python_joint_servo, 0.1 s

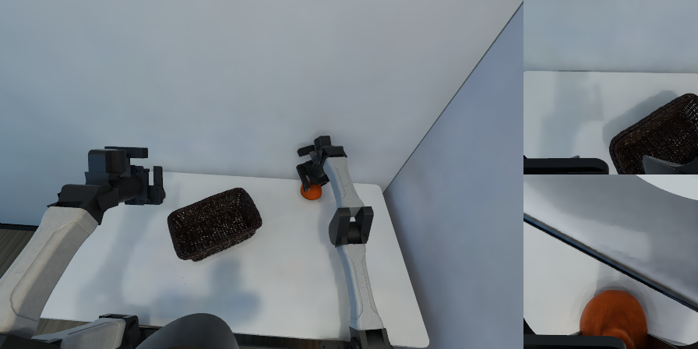R joints 6 164 166 -71 -8 -18, 560 -231 37, 33 17 -93, 44 -90 -1, 67. L joints -1 72 70 -41 0 -1, 336 299 256, 74 -1 -68, 0 -100 1, 74. Camera -52 -34 834, 65 2 -76, 5 -100 2
right.servo_j([0.111, 2.862, 2.896, -1.243, -0.134, -0.313])
right.gripper.move(0.067)
left.servo_j([-0.014, 1.258, 1.229, -0.711, -0.002, -0.015])
left.gripper.move(0.074)

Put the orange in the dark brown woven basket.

right.servo_j([0.115, 2.857, 2.941, -1.269, -0.139, -0.307])
right.gripper.move(0.059)
